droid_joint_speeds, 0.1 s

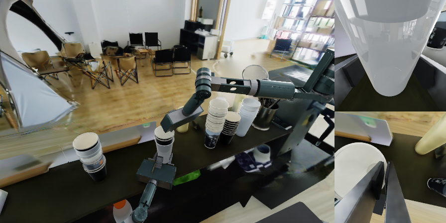R joints 2 57 2 -96 69 72 52, 597 -222 185, 49 14 -86, 26 -97 0, 5. L joints -103 -110 155 -51 105 32 -114, 585 -181 35, 81 -58 -7, -58 -81 0, 62. Torso joints 275. Base. Head -20 35. Camera 99 -19 654, 77 -28 -58, -33 -94 1

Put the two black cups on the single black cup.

[0.10, 0.00, 0.06, 0.00, 0.11, 0.10, -0.06, 0.97, 0.00, 0.00, 0.00, 0.00, 0.00, 0.00, 0.00, 0.26, 0.000, 0.000, 0.000, 0.00, 0.00, 0.00]
